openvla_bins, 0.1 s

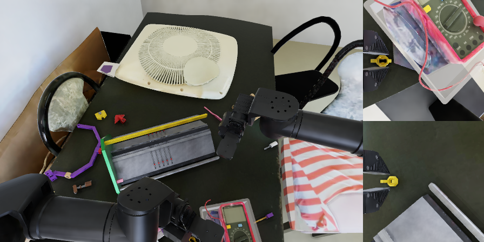R 186 65 801, 12 36 92, -89 -37 26, 24. L 31 362 625, 22 66 72, -52 70 -49, 22. Camera 750, 0 -58 -82

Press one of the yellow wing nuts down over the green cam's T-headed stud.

128 128 128 128 128 128 57 128 128 128 128 127 129 0
